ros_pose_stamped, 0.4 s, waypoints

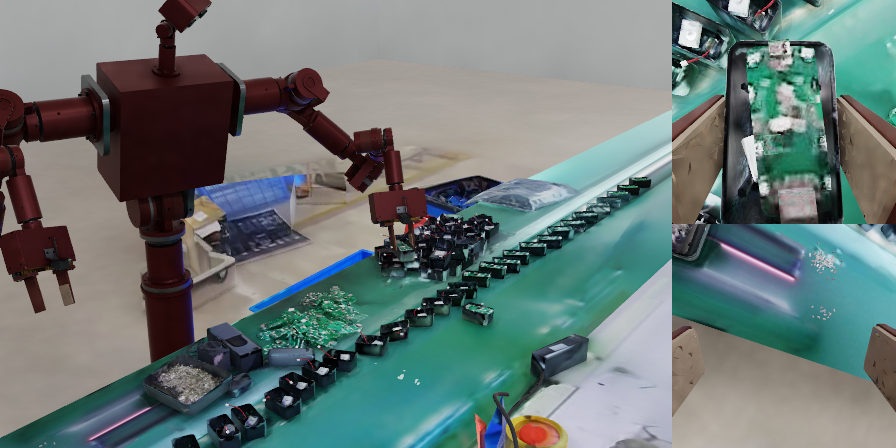R 488 -413 228, 46 3 -89, 57 -78 27, 74. L 467 466 137, 40 -13 -91, -31 -95 0, 42. Base. Head 44 51. Camera 1851 -707 854, -77 54 -34, 57 82 0
right_pose: {position: {x: 0.4881, y: -0.4128, z: 0.2277}, orientation: {x: 0.915, y: 0.326, z: 0.230, w: 0.064}}
right_gripper: {position: 0.0740}
left_pose: {position: {x: 0.4670, y: 0.4659, z: 0.1374}, orientation: {x: 0.964, y: -0.152, z: 0.214, w: 0.035}}
left_gripper: {position: 0.0423}
base: {forward: 0.0000, left: 0.0000, turn_left: 0.000}
head: {pan: 0.773, tilt: 0.898}

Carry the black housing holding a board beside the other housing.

right_pose: {position: {x: 0.4878, y: -0.4130, z: 0.2277}, orientation: {x: 0.915, y: 0.326, z: 0.230, w: 0.064}}
left_pose: {position: {x: 0.4754, y: 0.4639, z: 0.1430}, orientation: {x: 0.964, y: -0.144, z: 0.221, w: 0.031}}
left_gripper: {position: 0.0300}
base: {forward: 0.0000, left: 0.0000, turn_left: -0.004}
head: {pan: 0.772, tilt: 0.898}
